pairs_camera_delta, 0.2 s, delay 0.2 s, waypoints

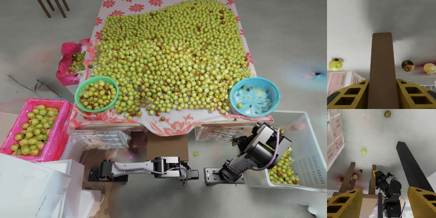R 423 239 1001, -24 53 81, 22 84 -49, 58. L 126 394 1254, 4 -15 99, -100 -3 3, 29. Camera 1364, -1 -48 -88

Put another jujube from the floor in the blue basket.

R: position x=+1 y=+76 z=+118 rotation rx=+6.4 ry=-5.0 rz=-17.9 grip=+1 | L: position x=+0 y=+26 z=-14 rotation rx=-0.1 ry=-0.3 rz=+0.3 grip=-8
